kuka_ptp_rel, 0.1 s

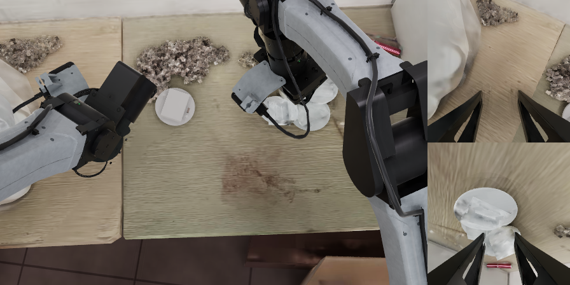R joints 23 137 116 -77 12 -104, 409 -161 23, -4 -24 -97, 79 59 -18, 50. L joints -33 102 59 -33 -32 -64, 338 184 38, 46 33 -83, 56 -83 -1, 58. Camera -1 -12 839, 36 -1 -93, 0 -100 1

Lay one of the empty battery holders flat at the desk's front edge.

R: PTP_REL {A1 0.25, A2 0.23, A3 1.23, A4 -0.88, A5 -0.13, A6 0.24}
R: GRIP(23.4)
L: GRIP(57.4)
